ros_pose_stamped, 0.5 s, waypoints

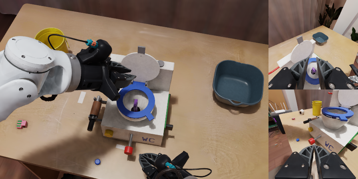R 314 -28 88, 49 70 -53, 82 -57 1, 0. L 447 47 251, 54 -58 -61, -68 -73 9, 22. Camera 93 -59 809, 49 12 -86, 24 -97 0
right_pose: {position: {x: 0.3135, y: -0.0283, z: 0.0881}, orientation: {x: -0.772, y: -0.409, z: -0.433, w: 0.223}}
right_gripper: {position: 0.0000}
left_pose: {position: {x: 0.4472, y: 0.0465, z: 0.2510}, orientation: {x: 0.842, y: -0.311, z: 0.393, w: 0.199}}
left_gripper: {position: 0.0218}

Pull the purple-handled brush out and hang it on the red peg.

right_pose: {position: {x: 0.3051, y: -0.0151, z: 0.0783}, orientation: {x: -0.765, y: -0.408, z: -0.441, w: 0.233}}
left_pose: {position: {x: 0.4146, y: 0.0188, z: 0.1620}, orientation: {x: 0.965, y: 0.038, z: 0.258, w: 0.002}}
left_gripper: {position: 0.0210}
